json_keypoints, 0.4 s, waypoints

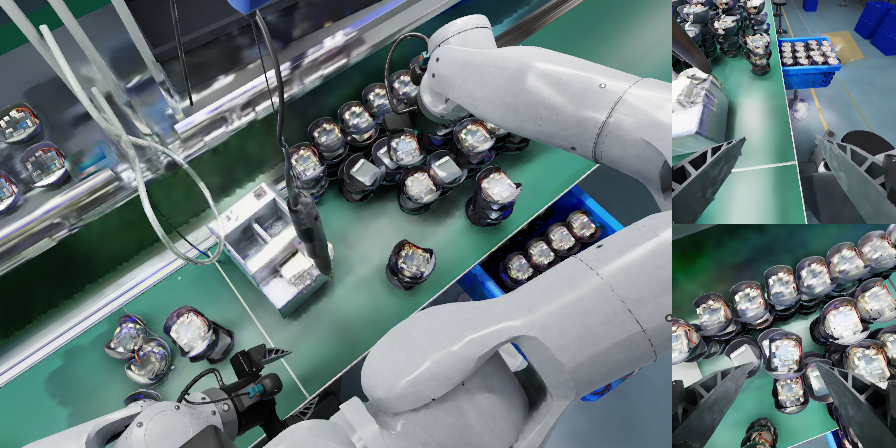R 331 -503 196, 29 -11 -95, -36 -93 0, 73. L 125 -91 107, -6 -70 -71, -100 9 0, 81. Camera 45 -114 841, 32 -24 -92, -61 -79 -1
{"right": {"points": [296.1, -489.8, 310.1, 347.8, -459.9, 196.2, 314.3, -546.1, 195.9]}, "left": {"points": [132.4, -7.2, 192.3, 74.5, -86.7, 107.1, 175.3, -95.8, 107.1]}}

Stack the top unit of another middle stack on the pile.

{"right": {"points": [304.7, -490.1, 243.3, 357.3, -462.3, 129.2, 319.5, -547.6, 129.1]}, "left": {"points": [132.4, -7.2, 192.3, 73.7, -86.7, 107.0, 175.9, -95.9, 107.0]}}
